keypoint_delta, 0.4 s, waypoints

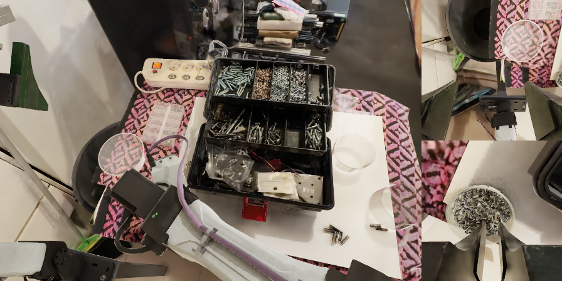R -124 581 106, -15 93 35, 94 3 33, 16. L -392 339 282, 9 89 45, 98 1 -21, 87. Camera 646, -10 88 46, 99 11 0

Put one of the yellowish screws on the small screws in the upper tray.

R498521501518506493510503490
